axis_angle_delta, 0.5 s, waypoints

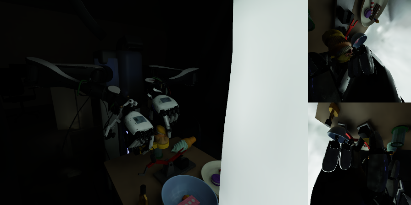R 392 -120 104, -4 62 -78, -100 -4 2, 17, tips 49 90 60, 51 49 64, 27 74 -2, 39 71 -18, 48 69 -36. L 394 -25 148, 17 -48 -86, 98 3 18, 79, tips 28 -133 64, 35 -23 75, 25 -74 9, 40 -72 -4, 57 -69 -15. Camera 821 -345 411, -81 53 -25, 55 84 0

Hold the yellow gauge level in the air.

right rotation: 0.15 0.91 0.39 0.1; gripper: 0.0; index: 0.0 0.0 0.0; middle: 0.0 0.0 0.0; little: 0.0 0.0 0.0
left position: 0.0 0.2 0.1; rotation: 0.06 -0.31 0.95 0.6; gripper: 8.5; thumb: 0.0 0.1 0.0; index: 0.0 0.0 0.0
